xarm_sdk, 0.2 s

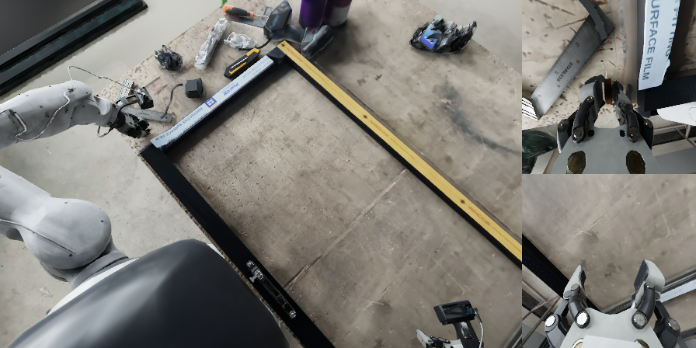R 420 -408 140, 21 32 -92, 83 -56 0, 90. L 220 585 19, 33 -16 -93, -17 -98 11, 13. Camera 207 -10 945, 21 22 -95, 73 -68 0
right.set_servo_cartesian([420.3, -408.1, 140.3, -179.9, -22.4, 55.7])
right.set_gripper_position(639)
left.set_servo_cartesian([219.9, 584.7, 19.4, 173.4, -20.4, -7.7])
left.set_gripper_position(89)

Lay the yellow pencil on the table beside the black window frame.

right.set_servo_cartesian([420.4, -407.9, 140.5, -179.9, -22.4, 55.7])
left.set_servo_cartesian([218.0, 585.5, 11.5, 173.6, -20.1, -7.8])
left.set_gripper_position(0)
